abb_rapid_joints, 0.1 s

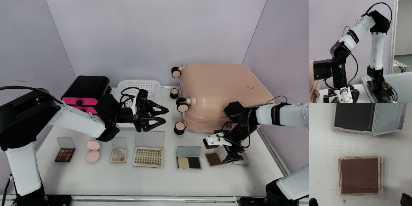R joints 17 85 44 -46 -19 -81, 207 -281 64, -5 33 -94, 99 16 0, 88. L joints -49 109 53 80 53 -19, 196 -27 303, -24 -94 24, -97 24 0, 42. Camera -166 0 682, 75 1 -67, 1 -100 0
T_ROB_R: MoveAbsJ [17.5,85.3,44.0,-45.6,-18.8,-81.1], vmax, fine, tool0;
T_ROB_R: g_MoveTo 88.3;
T_ROB_L: MoveAbsJ [-48.8,109.4,52.6,79.7,52.8,-18.9], vmax, fine, tool0;
T_ROB_L: g_MoveTo 41.9;

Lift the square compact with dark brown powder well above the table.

T_ROB_R: MoveAbsJ [16.8,90.0,40.9,-38.6,-19.1,-82.4], vmax, fine, tool0;
T_ROB_R: g_MoveTo 88.5;
T_ROB_L: g_MoveTo 40.8;
